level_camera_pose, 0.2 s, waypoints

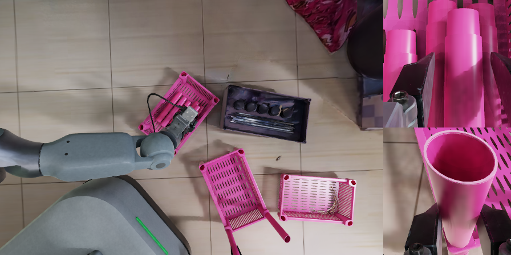R 157 591 -438, -13 61 78, 99 0 16, 22. L 10 714 62, 36 82 44, 78 0 -62, 36. Camera 750, 0 100 0, 100 0 0
R539648140487561578599500516022 L503678266536582544578500438036

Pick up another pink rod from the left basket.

R539647141487562577599500517000 L503678266535582544578500438036
